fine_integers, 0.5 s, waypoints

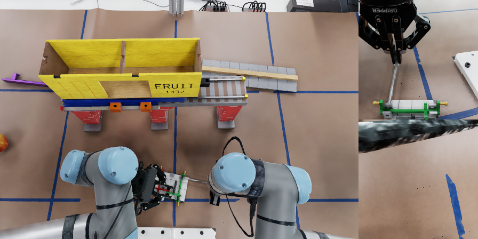R 249 -135 29, 0 0 -100, -98 22 0, 8. L 228 13 43, -16 -69 -71, -97 22 0, 26. Camera 188 -17 806, 35 -1 -94, -1 -100 1
24941,-13468,2935,19619,-24536,69,803,22774,1335,4271,15280,-19194,6341,2575

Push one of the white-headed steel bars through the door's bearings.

25317,-11706,2939,19625,-24525,73,8,22763,1335,4271,15274,-19192,6347,52
